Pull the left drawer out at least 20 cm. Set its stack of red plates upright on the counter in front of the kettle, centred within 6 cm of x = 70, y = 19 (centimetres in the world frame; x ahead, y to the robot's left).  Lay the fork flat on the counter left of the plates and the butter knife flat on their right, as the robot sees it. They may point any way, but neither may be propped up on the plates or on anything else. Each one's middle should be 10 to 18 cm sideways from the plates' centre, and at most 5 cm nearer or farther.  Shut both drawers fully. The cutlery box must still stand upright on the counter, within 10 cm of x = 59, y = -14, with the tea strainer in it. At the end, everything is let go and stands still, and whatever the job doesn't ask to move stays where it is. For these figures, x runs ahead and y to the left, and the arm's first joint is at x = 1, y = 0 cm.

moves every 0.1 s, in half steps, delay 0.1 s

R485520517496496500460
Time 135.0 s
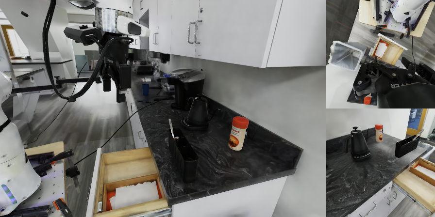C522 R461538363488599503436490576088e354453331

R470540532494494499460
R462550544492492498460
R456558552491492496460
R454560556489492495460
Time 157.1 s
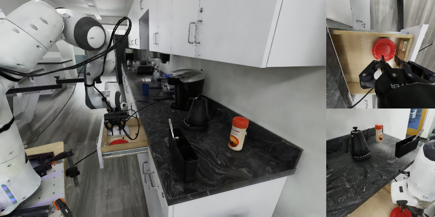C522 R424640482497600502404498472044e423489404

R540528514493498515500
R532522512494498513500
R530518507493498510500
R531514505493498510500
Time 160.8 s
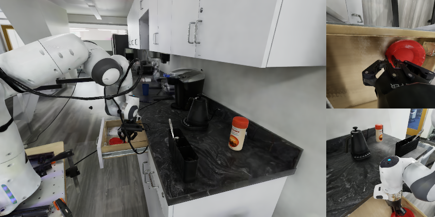C522 R436662486481598494405481475017e435516406

R505506503502498496487
R506508496
R509508495
R507508494
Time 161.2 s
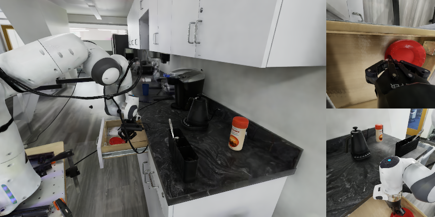C522 R436661487482598495405481474000e435515406

R506508496
R506508496
R507508494
R506508496
R506508496
R514492502
R521474507
R523436506
R523402502
R522370490
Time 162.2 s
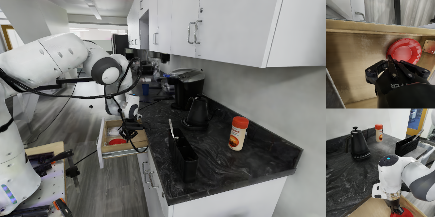C522 R438659488484599496405483474000e435514406

R515350476
R512340455
R511340437494500504500
R514346416494500504500
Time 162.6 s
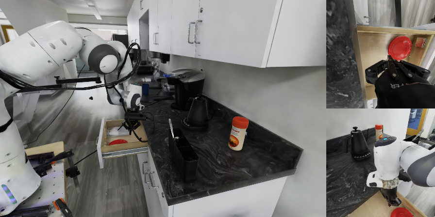C522 R444642491485599498405485474000e434503402

R518352403494498504500
R516368399495498502500
R512382402493498501500
R498418422493498501500
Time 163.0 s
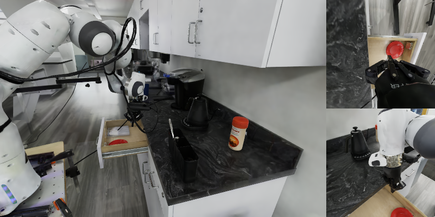C522 R450623483484599498405484474000e434489393

R485448442493498501500
R476470460495498502500
R475482469496500505500
R479484473
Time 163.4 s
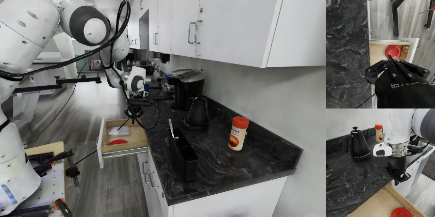C522 R451616478485599497405485474000e432482388

R483482475
R488482479
R492484483
R495488491
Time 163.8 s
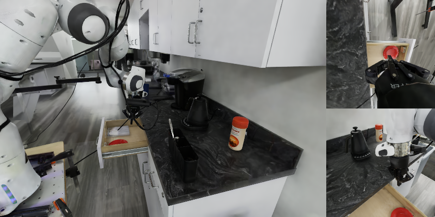C522 R449615475483598496405483474000e432481387

R499494497
hold
R501504503
R501504503
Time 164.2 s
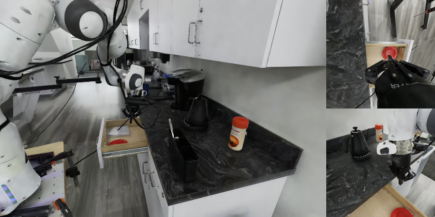C522 R449614474483598495405483474000e431479386

R501504503
R503504503
R503504503
R503504503
R500504504
R500504504
R500504504
R500504504
R500504504
R502504505
R502502505
R502500505
R504500506
R502500505
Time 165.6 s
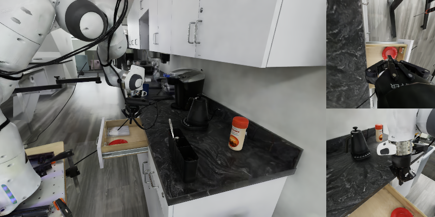C522 R449614474483598495405482474000e431479386

R503500503
hold
hold
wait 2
R486524511500500500540
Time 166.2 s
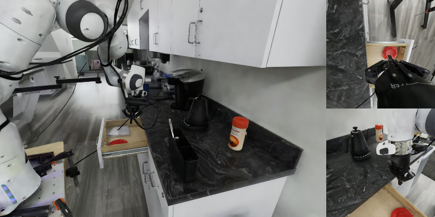C522 R449614475483598495405482474000e431480386

R470548522500500500540
R468556527499500497540
R464572534499500497534
R467578538500502496525
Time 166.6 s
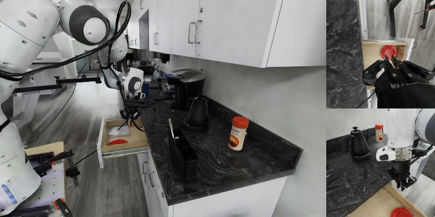C522 R444619477481598495406481473025e432483389

R468582540501504494517
R472588538501504494508
R475592535501504494500
R481586531501504494500
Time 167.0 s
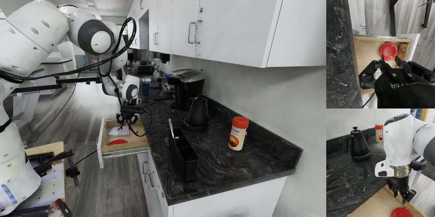C522 R437630481481598494406480472046e432490396

R492592527501506494500
R501596522501506494500
R507578519501506494500
R511576514501504494500
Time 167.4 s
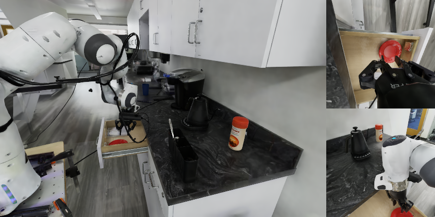C522 R434641484481598494406480472046e432498402

R512570512501504494500
R515566511501504494500
R513550510503504495500
R511544509503504495500
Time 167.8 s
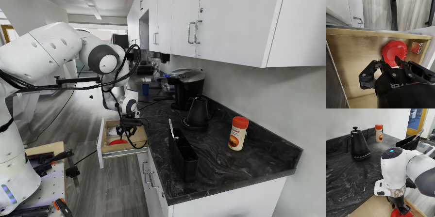C522 R434652484481598494406480473046e433506405

R511536509503502495500
R509534509501502494500
R509530509501502494500
R507528508502502492500
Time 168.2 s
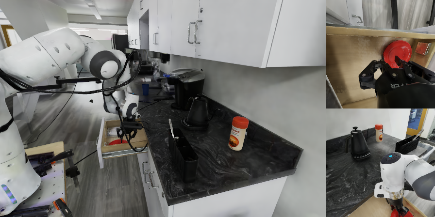C522 R435658485481598494406480474046e433511406

R508526506503502493500
R509524504503502495500
R509524504501502494500
R509520504501502494500
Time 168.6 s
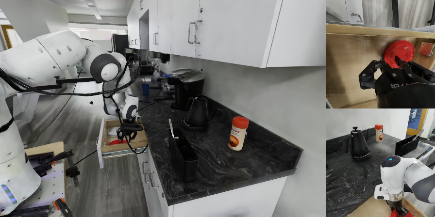C522 R435661485481598494406480474046e433513407

R508516506501502494500
R506510505501500494500
R507508503501500494500
R507506503501502494500
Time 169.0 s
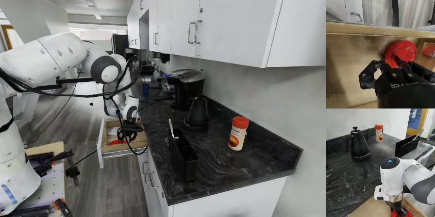C522 R435663485481598494406480474046e433515408

R508504502501502494500
R505504503
R504502502
hold
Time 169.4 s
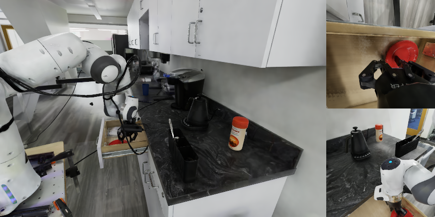C522 R436663486483598495405482473046e433515408

hold
hold
hold
R498500499500500500460
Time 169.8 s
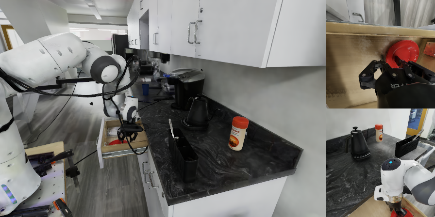C522 R436663486484599495405483474046e433515408

R498500499502500501460
R498500499500500500460
R499500497500500500466
R498502495499500502474
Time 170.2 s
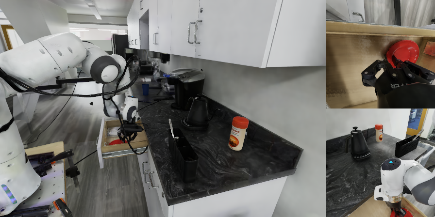C522 R436663486484599495405483474026e433515408

R498502495499500502474
R498502495499500502474
R498502495
R498502495
R498502495
R498502495
R498502495
R498502495
R498502495
R498502495
R498502495
R498502495
R498502495
R498502495
R504484502
R512466508
R516428508
R518392508
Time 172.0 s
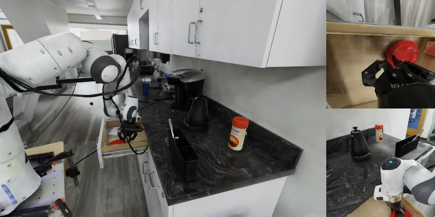C522 R437663486484599496405483475025e433514408

R519358502
R514338493497496501477
R513330473497494501478
R512330455497494503478
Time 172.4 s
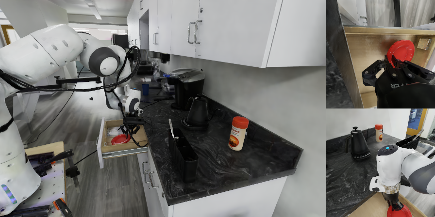C522 R441648489484599497404484476022e433506404

R517334435497494503490
R522340420497494503490
R520356419497494503490
R516370422497494501490
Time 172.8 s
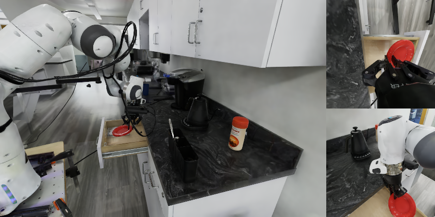C522 R446631485484599497404484476022e433492397

R502406444497494501490
R489436462497494501490
R481460478499494502490
R479470488498494504490
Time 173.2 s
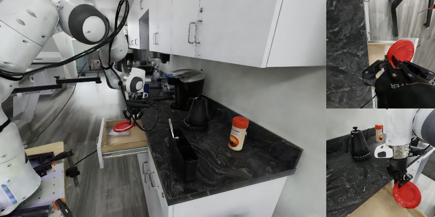C522 R451618477485599496404484476022e431482389

R484474492498494504490
R487472494
R491472496
R495478496
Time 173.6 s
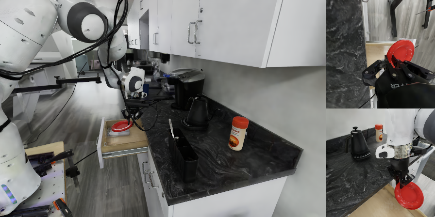C522 R448617476483598495405483475022e430480389

R498486495
R500496496
hold
R500506500
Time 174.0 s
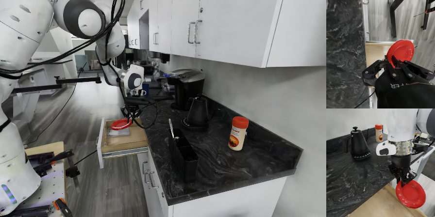C522 R448614475484598495405483474022e429478388

R501506503
R500504504
R502504505
R502504505
R502504505
R502504505
R502504505
R502504505
R502504505
R502504505
R502502505
R502502505
R502500505
R502500505
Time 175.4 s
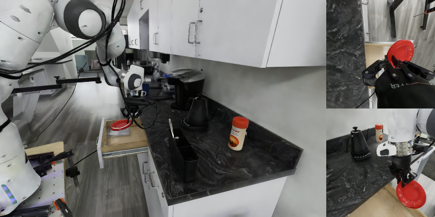C522 R448614474483598494405482474022e429478388

R500500504
hold
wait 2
R530500503501512498490
R558500503501522498490
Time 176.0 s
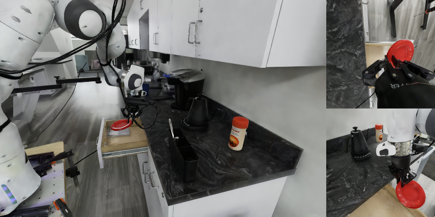C522 R448614475483598495405482474022e429479388

R570500501501526498490
R585502497500530500490
R591504498499534502490
R596504498497538501490
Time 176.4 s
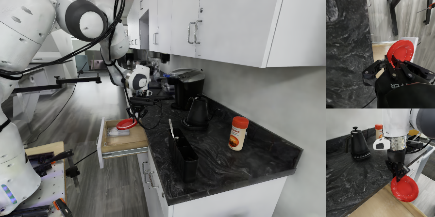C522 R458614476484599498403484484022e431480387

R570504497497530501490
R568504496495530502490
R570502497495532502490
R585500497495536502490
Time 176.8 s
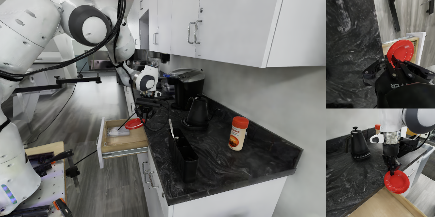C522 R470614476484599502401484498022e434484387

R597500496495538502490
R599500495494540504490
R598502497494540504490
R569504499496530505490
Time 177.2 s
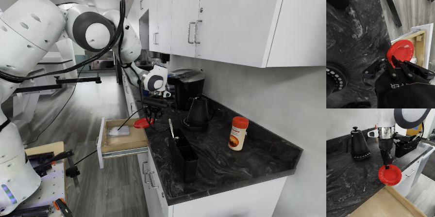C522 R482614476485599504402484512022e437487387

R569504499496530505490
R573504499496532505490
R589502499495536502490
R597510499495536502490
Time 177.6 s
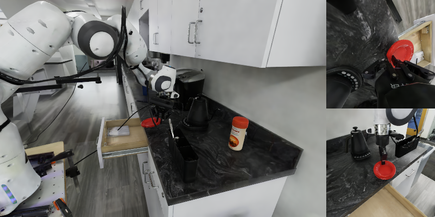C522 R495614476484599507406483528022e440493388

R593516499495534502490
R581522502495532502490
R556520504495524502490
R538528504495516502490
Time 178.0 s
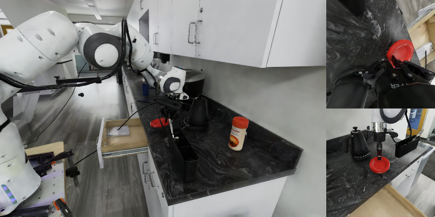C522 R508615475486599509411483542022e443501389

R525532503495510502490
R518534499495508502490
R514532498495506502490
R512526497495506502490
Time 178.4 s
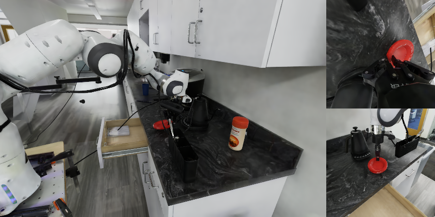C522 R512619476486598510412483545022e444507391

R511516496495506502490
R509514495495504502490
R506518492493504501490
R504524491493504501490
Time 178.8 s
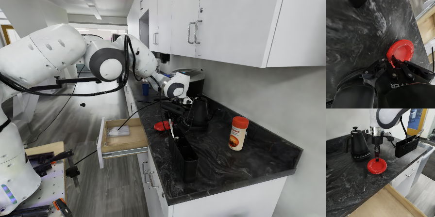C522 R513621477485598510413482545022e445510391

R504530491493504501490
R504528491493504501490
R504528491494504499490
R504528491494502499523
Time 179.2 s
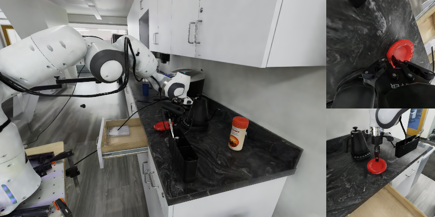C522 R513621477484598510413481546022e445511392

R502528490494502499523
R503526488494502499523
R504522491494502499516
R507508494496502498507
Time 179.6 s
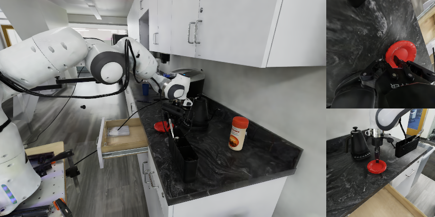C522 R513625476484598509413482546042e445512392

R505498498
R503492499
R501492498
R497494497
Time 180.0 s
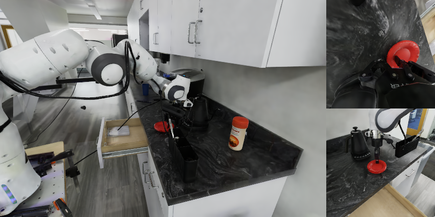C522 R514626476485599508413483546045e445514393

R495496496
R495496496
R495496496
R495496496
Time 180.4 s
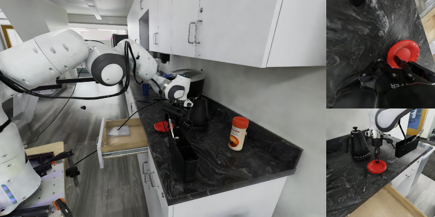C522 R514625476485599508413483547045e445514393

R497496497
R497496497
R497496497
R497496497
R497498497
R497500497
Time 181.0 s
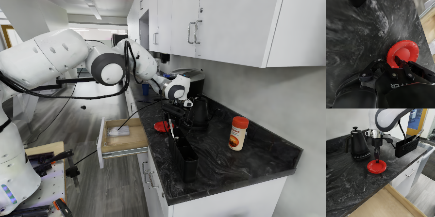C522 R514625476485599508413483547045e445514393

R497500497
R497502497
R497500497
hold
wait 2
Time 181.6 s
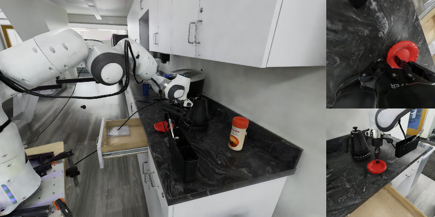C522 R514625476485599507413483547045e445513393

hold
hold
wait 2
R498462499498500499500
R495422496497498497500
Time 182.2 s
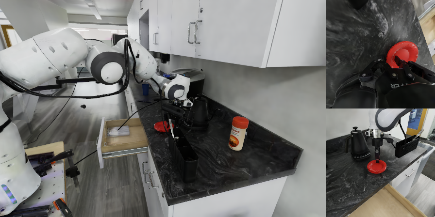C522 R514624476485599507413483547045e444512393

R487378481490492493500
R475350464482486492500
R468346435476482489500
R468352412471480487500
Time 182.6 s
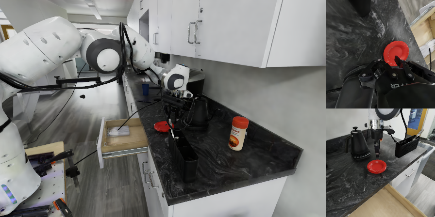C522 R513609475487599504411487544045e442502391

R469376385470478484500
R472396366468476483500
R475426367474476486500
R478446375476476489500
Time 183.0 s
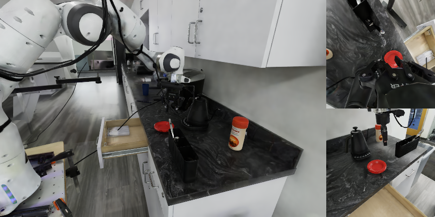C522 R511591463494599492408497539045e435485387

R482460386480478491500
R488472415485480493500
R493478424488480492500
R499480425489480491500
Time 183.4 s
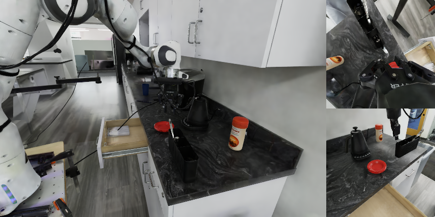C522 R508583445499598480406505533045e428473381

R502480419487478490500
R504482438492480490500
R505484436492480490500
R507486433492478490500
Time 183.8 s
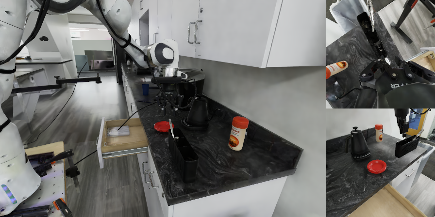C522 R507581430503596472405510528045e423467377

R509486423490476489500
R510488441493478490500
R510490441492478490500
R511490437490476489500
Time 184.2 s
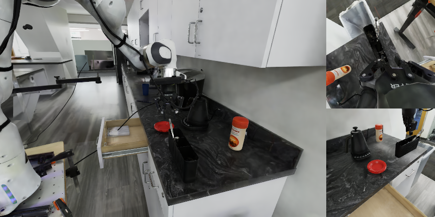C522 R507580419507594467404515523045e419463373

R513492429488474488500
R514492447491478491500
R513492449489476491500
R516494455487474490500
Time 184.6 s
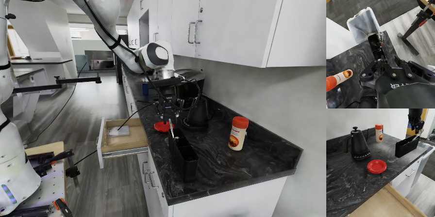C522 R507579405513591461403520515045e415459370

R517494459488474488500
R517496468490476489500
R517494477492478490500
R517494492495482491500
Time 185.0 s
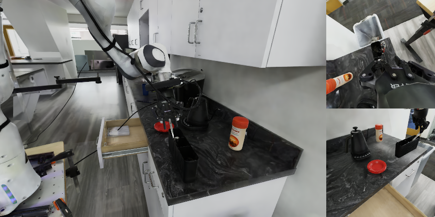C522 R507580396518588456403524507045e412458368

R518492499495482491500
R521492503495484491500
R521494503493484490500
R522494506493484490500
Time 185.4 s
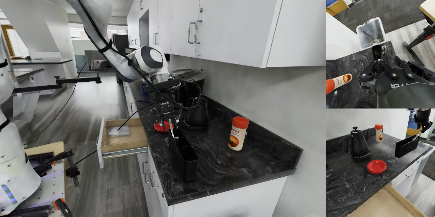C522 R507580391522585453403526501045e410456367

R522496506493484490500
R521496507493484490500
R520494514498486490500
R519494520500488491500
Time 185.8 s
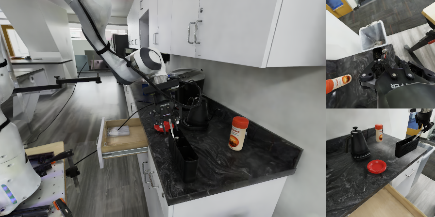C522 R507580388526582449404528496045e410456366

R520492524502490492500
R521490527503490495500
R522492528503492495500
R522492528503492495500
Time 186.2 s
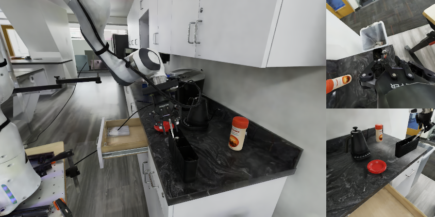C522 R507580387527582449404529495045e410456366

R520494524500492496500
R516494518500494496500
R512496512
R510500507
